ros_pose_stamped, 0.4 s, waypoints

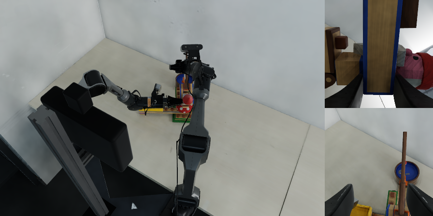R 415 -38 385, 55 62 -57, 66 -73 -16, 57. L 370 -50 185, 54 -84 0, -45 -28 85, 31. Camera -346 -411 1176, 51 33 -79, 53 -85 -1
right_pose: {position: {x: 0.4146, y: -0.0379, z: 0.3846}, orientation: {x: -0.840, y: -0.281, z: -0.403, w: 0.232}}
right_gripper: {position: 0.0573}
left_pose: {position: {x: 0.3701, y: -0.0502, z: 0.1851}, orientation: {x: 0.706, y: 0.003, z: 0.380, w: 0.598}}
left_gripper: {position: 0.0311}

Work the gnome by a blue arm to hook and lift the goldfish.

right_pose: {position: {x: 0.4143, y: -0.0378, z: 0.3848}, orientation: {x: -0.840, y: -0.280, z: -0.402, w: 0.232}}
right_gripper: {position: 0.0579}
left_pose: {position: {x: 0.3731, y: -0.0629, z: 0.1854}, orientation: {x: 0.703, y: 0.070, z: 0.429, w: 0.563}}
left_gripper: {position: 0.0255}
